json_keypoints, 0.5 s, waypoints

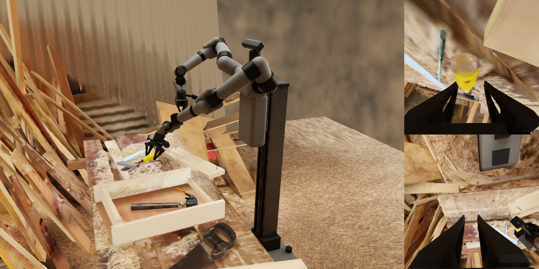R 262 -393 175, 0 1 -100, 14 99 1, 24. L 520 -137 25, 48 15 -87, -57 80 -18, 53. Camera 927 1757 852, -33 -88 -34, -94 35 0
{"right": {"points": [261.1, -393.8, 294.7, 258.4, -414.8, 174.6, 264.8, -371.0, 174.9]}, "left": {"points": [462.9, -155.6, 128.6, 499.4, -108.3, 18.3, 541.1, -166.5, 31.1]}}

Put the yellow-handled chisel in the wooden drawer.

{"right": {"points": [261.1, -393.6, 294.8, 258.4, -414.9, 174.6, 264.9, -370.5, 175.0]}, "left": {"points": [463.3, -156.7, 130.3, 500.4, -111.3, 19.4, 541.7, -170.7, 33.3]}}
